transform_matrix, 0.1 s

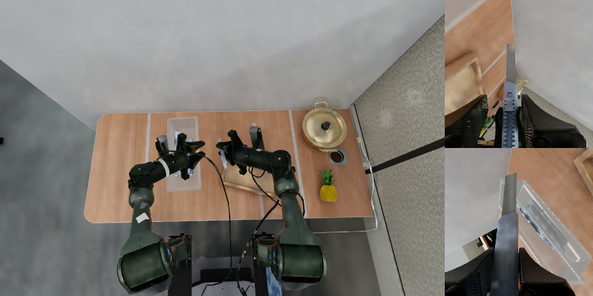R 317 -2 173, 41 75 -52, -56 -25 -79, 23. L 316 68 173, 55 -71 -45, 60 -4 80, 36. Camera 62 -3 931, 32 0 -95, -1 -100 0
right matrix: 0.722 -0.556 0.412 0.317 -0.617 -0.248 0.747 -0.002 -0.313 -0.793 -0.522 0.173; gripper: 0.023
left matrix: 0.581 0.604 0.545 0.316 0.704 -0.037 -0.709 0.068 -0.408 0.796 -0.447 0.173; gripper: 0.036

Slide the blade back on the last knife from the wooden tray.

right matrix: 0.732 -0.565 0.382 0.316 -0.559 -0.177 0.810 0.008 -0.390 -0.806 -0.445 0.183; gripper: 0.000
left matrix: 0.565 0.600 0.566 0.316 0.668 0.071 -0.741 0.064 -0.485 0.797 -0.361 0.179
